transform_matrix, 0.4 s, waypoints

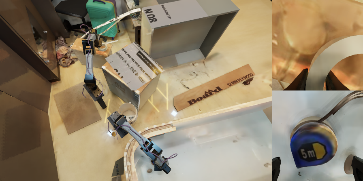R 64 -638 87, -2 0 -100, -62 -79 1, 88. L 337 694 330, 17 25 -95, 82 -57 0, 21. Camera -63 -488 1559, 28 34 -90, 77 -63 0
right matrix: 0.787 -0.617 -0.017 0.064 -0.617 -0.787 -0.003 -0.638 -0.012 0.013 -1.000 0.087; gripper: 0.088
left matrix: 0.541 0.823 0.174 0.337 0.783 -0.568 0.253 0.694 0.307 -0.001 -0.952 0.330; gripper: 0.021

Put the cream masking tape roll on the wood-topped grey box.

right matrix: 0.808 -0.588 -0.018 0.065 -0.589 -0.808 -0.001 -0.635 -0.014 0.011 -1.000 0.051; gripper: 0.089
left matrix: 0.538 0.824 0.175 0.337 0.783 -0.566 0.259 0.697 0.313 -0.002 -0.950 0.300; gripper: 0.000
